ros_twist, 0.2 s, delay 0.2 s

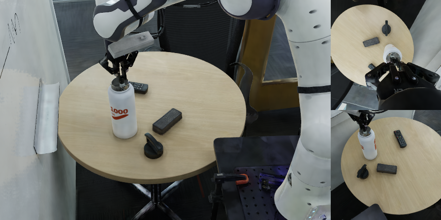R 427 491 257, 0 -2 -100, -50 86 -2, 17. Camera -588 398 1010, 74 -4 -67, -6 -100 -1

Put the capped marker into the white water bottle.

twist: {linear: {x: -0.002, y: 0.002, z: -0.029}, angular: {x: 0.00, y: 0.00, z: 0.00}}
gripper: {position: 0.000}
